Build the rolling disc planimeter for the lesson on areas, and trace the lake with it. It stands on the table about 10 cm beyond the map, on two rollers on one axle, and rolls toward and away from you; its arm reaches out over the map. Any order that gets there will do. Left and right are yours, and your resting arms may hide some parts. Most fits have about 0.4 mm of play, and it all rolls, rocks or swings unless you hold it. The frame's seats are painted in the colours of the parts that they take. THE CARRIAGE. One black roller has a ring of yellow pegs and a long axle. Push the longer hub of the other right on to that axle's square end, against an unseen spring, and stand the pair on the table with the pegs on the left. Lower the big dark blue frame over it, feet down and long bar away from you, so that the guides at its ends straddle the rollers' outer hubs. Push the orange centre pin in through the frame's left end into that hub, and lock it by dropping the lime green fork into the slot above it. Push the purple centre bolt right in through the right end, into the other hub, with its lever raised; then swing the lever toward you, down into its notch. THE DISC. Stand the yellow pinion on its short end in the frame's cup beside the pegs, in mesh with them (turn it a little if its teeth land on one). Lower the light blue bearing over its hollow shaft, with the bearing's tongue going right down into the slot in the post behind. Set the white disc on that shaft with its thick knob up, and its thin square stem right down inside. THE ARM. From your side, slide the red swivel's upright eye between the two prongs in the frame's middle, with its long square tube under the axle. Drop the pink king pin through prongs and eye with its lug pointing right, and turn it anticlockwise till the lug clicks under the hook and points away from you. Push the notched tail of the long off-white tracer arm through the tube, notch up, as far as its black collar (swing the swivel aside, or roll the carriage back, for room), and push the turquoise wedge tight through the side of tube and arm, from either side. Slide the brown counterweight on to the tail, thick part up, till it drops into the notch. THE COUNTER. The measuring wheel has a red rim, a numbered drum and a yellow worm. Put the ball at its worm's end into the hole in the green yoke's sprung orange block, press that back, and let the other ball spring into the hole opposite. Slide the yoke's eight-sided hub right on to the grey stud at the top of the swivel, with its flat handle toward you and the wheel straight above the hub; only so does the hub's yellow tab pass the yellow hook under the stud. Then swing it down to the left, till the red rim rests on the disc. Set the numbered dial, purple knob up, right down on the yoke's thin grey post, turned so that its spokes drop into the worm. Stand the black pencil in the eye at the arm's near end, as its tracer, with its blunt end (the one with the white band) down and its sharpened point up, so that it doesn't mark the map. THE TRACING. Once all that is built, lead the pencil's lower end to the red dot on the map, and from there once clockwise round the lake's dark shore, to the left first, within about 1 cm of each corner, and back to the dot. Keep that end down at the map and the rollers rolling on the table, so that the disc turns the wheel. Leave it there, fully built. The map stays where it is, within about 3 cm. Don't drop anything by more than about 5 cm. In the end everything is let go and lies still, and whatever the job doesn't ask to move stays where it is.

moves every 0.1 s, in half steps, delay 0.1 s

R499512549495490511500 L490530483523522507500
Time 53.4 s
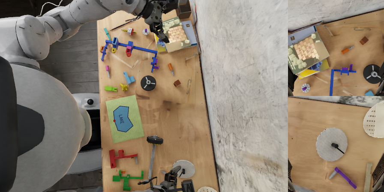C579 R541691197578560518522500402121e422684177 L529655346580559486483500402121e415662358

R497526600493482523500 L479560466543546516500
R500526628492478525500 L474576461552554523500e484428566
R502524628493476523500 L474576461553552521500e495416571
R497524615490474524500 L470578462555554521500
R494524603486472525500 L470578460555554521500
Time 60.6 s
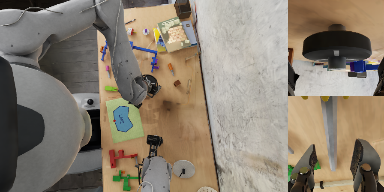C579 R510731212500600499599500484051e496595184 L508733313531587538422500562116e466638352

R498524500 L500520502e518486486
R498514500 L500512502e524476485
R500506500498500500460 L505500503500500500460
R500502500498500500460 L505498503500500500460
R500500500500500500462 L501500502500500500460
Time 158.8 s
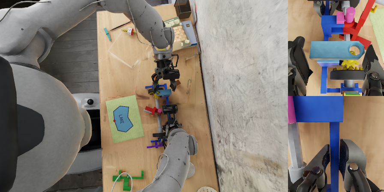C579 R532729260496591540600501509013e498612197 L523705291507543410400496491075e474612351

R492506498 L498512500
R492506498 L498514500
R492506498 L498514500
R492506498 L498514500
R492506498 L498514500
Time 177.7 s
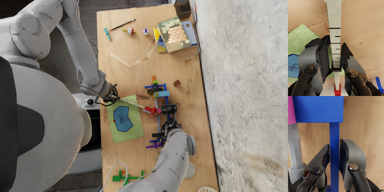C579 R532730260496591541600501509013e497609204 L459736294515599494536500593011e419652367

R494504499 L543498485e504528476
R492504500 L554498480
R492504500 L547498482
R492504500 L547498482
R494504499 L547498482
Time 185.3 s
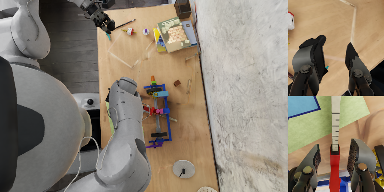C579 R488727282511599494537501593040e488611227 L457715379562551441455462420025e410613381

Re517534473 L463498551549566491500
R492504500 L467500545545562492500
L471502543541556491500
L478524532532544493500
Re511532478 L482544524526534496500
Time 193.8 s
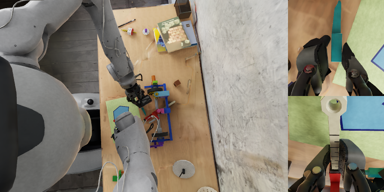C579 R491735256511599504448503585011e496609209 L495732282533579448415500447015e453627368

L505498489
L504498491
L504500493
L504500493
L506500491
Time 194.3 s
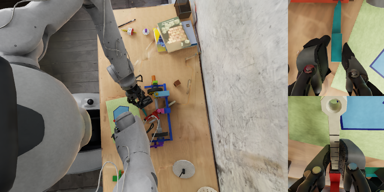C579 R491735256511599504448503585011e496609209 L495732280533579448417499445015e454628367

L507500489
L507500487
L505498487
L505498487
L505500487
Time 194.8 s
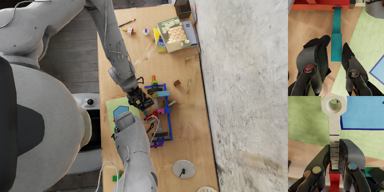C579 R491735256511599503448503585011e496609209 L497732278533579448417499445015e456628366

L508500485
L508500485
L507498487
L507500487
L507500487
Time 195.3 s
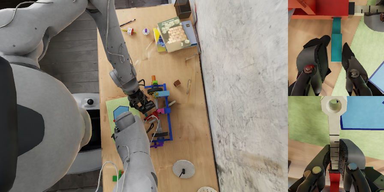C579 R491735256511599504448503585011e496609209 L498733275533579448417499445015e458629364

R500498502 L507496487499498498490
R497498503 L507492487
R494498507502500500491e502506492 L508490485497500497490
R494498509e502506492 L510488484
R494498507 L510490484
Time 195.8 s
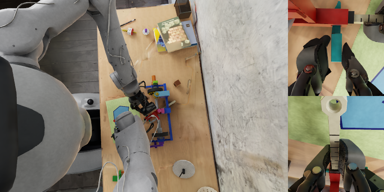C579 R491735256511599504448503585011e496609208 L500732273534578448417499444015e459630363

R495498505 L510492486
R495498505 L510492486
R494498507 L510492484
R492498506 L508492485e498508500
R492498508 L507492487e496506501
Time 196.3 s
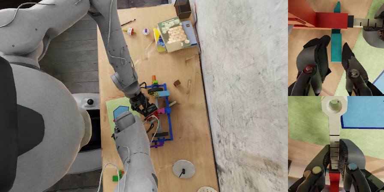C579 R491735256511599503449503586011e496609208 L500732271534578448417499444015e460631362

R495500505 L501496494
R498502500 L496504499500502502490
L496502499
R496500499 L497500497
R494500499 L497500497
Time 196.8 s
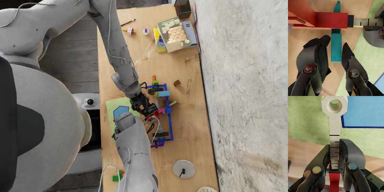C579 R492735256511599504448502586011e496609207 L501733271534578448417499444015e459632362

R494500499 L497500497
R496500499 L497500497
R496500499
R496500499
hold
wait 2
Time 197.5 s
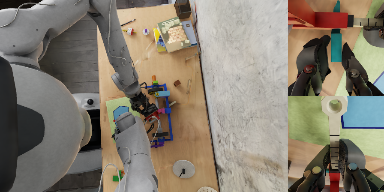C579 R491735256511599504448502585011e496609207 L500733271534578448417499444015e459632362

hold
R495500505 L504496493499500498490
R489498510 L507490489
R488496516504498501491 L510488486497500497490
R485496519505496503491 L512484484495502495490
R484496523505496503491 L514482483495502495490
R484496525507498504490 L515480481493502494490
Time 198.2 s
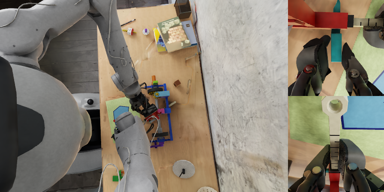C579 R491735256511599504448503585011e496609207 L500733271533579448417498444015e459632362

R484496525507498504490 L515480481493500494490
R484496525507498504490 L514480483495500495490
R488498518504498501490 L511486488
R493500511 L508492492499500498490
R497500505500500500490 L505496497
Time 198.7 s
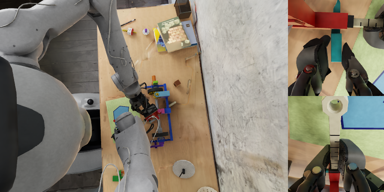C579 R491735256511599504448502586011e496609207 L500733271534578448417498444015e459632362

R502502500 L501500502500500500490
hold
hold
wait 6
L502498499500500498514
R500500502 L502498499500500498513
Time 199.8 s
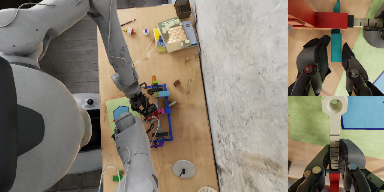C579 R491735256511599504448502586011e496609207 L500733271533579448417498444015e459632362

L496472507500500500510
L489448520
L488426524
L489418522
L493408521
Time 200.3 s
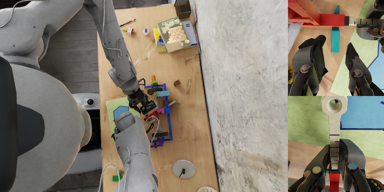C579 R491735256510599504448502585011e496610207 L498721274533578448417498445026e455625367

L495400519500498498500e448462537
R496500507498510500491 L516414520506482501507e466476523
R492500517498520500491 L534432520509468506507
R490500524500522500491 L561458521514450511522
R490500524502522500491 L583478522519436515518
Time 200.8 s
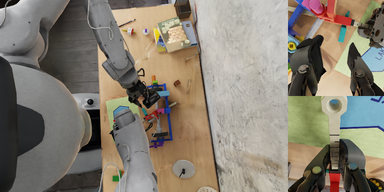C579 R490735258511599502456503590011e496611208 L502702280538583459428498430035e450618372

R492500525502522499491e495508519 L590490519519432515522
R493500523500522500491e492502525 L593494522519428515513
R494500523498520500491 L589502531514428518507e565528435
R496500524500522498491 L589508540508436520500e548524444
R498500516500514498491 L551510527501464515500
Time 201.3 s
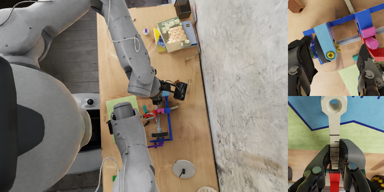C579 R487735264511599500475503597011e495615212 L524700288538592498483505402060e467621359

R501500504e495492513 L516504510501488504500
Re497488512 L496504501
L497504503
L497504503
L497504503
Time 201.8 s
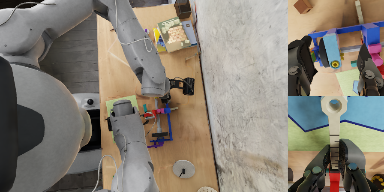C579 R487735266512599500479503598011e494615213 L529701290535594502493504400060e469622355

hold
hold
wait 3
Le509472498
Le516444492
L501496502e520430486
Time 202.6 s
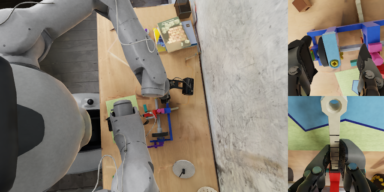C579 R487735266512599500479503598011e494615213 L528701290534594502494504400060e470620355

L501498502e519426482
L504498507e518420476
L509496514e518414469
L513494515503498495500e517410463
L510496517e515410456
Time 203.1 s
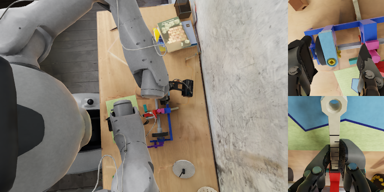C579 R487735266512599500479503598011e494615213 L528701288533594501492504400060e475605350

L507498514e515404446
L507496514e513410444
L508494516
L510496517
L506500510
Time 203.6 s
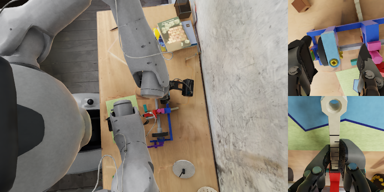C579 R487735266512599500479503598011e494615213 L528701289534594502491505401060e477593344

L503498505
hold
hold
hold
hold
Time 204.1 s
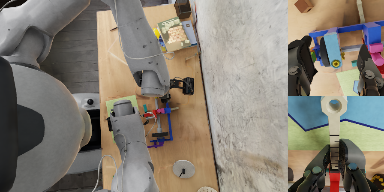C579 R487735266512599500479503598011e494615213 L529701290535594502493505400060e477590342

hold
hold
hold
R498500510500510500491 L532518536496468509500
R495500519500520500491 L562536574490438516500
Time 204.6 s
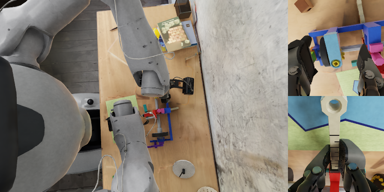C579 R487735266512599500481503598011e494615213 L529702291533594503497504400060e477591341

R496500518500512500491 L580544595490426516500
R494500507 L577544592490426518500e520546476
R496500501e496492509 L557556565493448513500e523544464
R496500501e495490511 L539566544499468506500
L508550518499486506500
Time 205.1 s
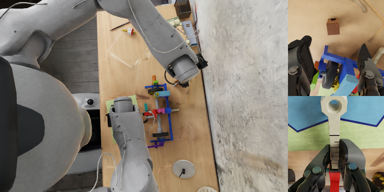C579 R487735268513599499488503599011e494616215 L546713310517598509549499413060e481601339

L499520506
hold
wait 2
L501524502
L503548503
L498560501
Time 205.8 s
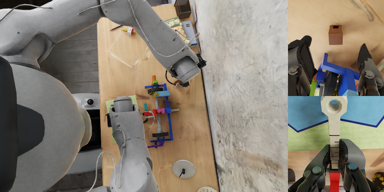C579 R487735268512599498487503599011e493616216 L547720311515598509552499415060e482608336

L498556501
L498544501
L498534501
L500522502e504506482
L500514502e506500485
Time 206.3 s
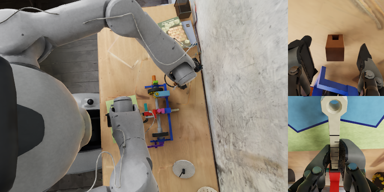C579 R487735268512599499487503599011e493616216 L547731311515599508552499415060e483615333

L501504504502500499460
L501500504502500499460
L498500501500500500460
L500500502500500500472
L500500502500500500474
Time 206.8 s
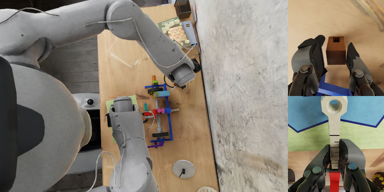C579 R487735268512599499487503599011e493616216 L546732311515598509552500415028e484615331

L500500500500500500474
L500500500500500500474
L500480498
L501460496
L514464468500514500490
L520482441500526500490
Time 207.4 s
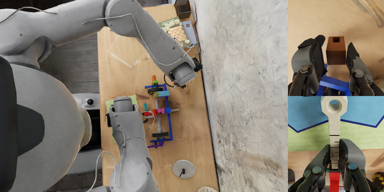C579 R487735268512599499487503599011e493616216 L547728311515598509551500414028e484613331

L519498418500532500490
L522504417500534500490
L523510413500536502490
L520510414501534502490
L515510428502524500490
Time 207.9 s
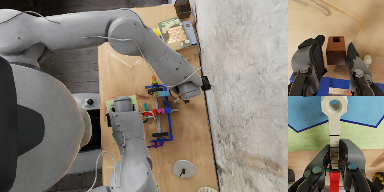C579 R487735268512599499487503599011e493615216 L552727290516599504523500403028e487615317

L509512438500516500490
L504514450500506500490
L499514452
L496508472
L496504489
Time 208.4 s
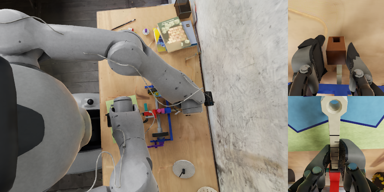C579 R487735268512599499487503599011e493615216 L554730277516599503514501401028e486621305

hold
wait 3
L497500497
L494500499500502502490
L492498498
L494496501
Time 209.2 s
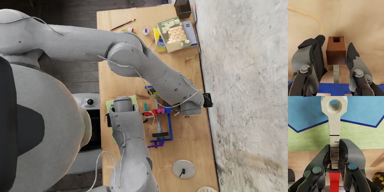C579 R487735268512599499487503599011e493615216 L552730276515599502513500401028e486621305

L494498501
L492498498
L492498498
L494498499
L490498500
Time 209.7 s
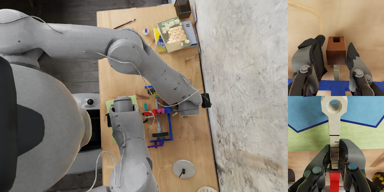C579 R487735268512599499487503599011e493615216 L550730276515599502513500401028e487619306

L484498498
L480498497
L481498495
L481498495
L482498498
